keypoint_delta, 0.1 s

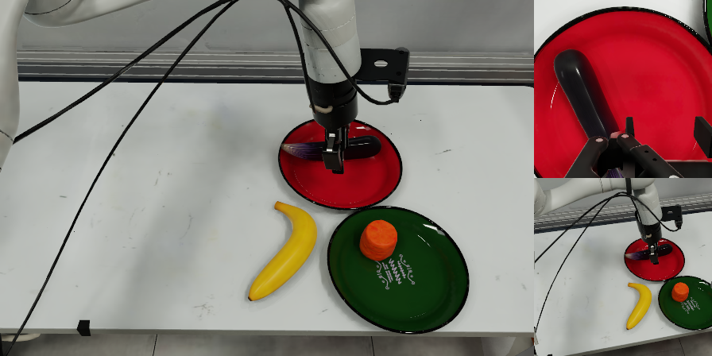R 140 572 507, 21 98 1, -26 6 -96, 61. Camera 657, 0 78 62, 100 0 0

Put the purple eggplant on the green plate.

R501507537488503500522496503
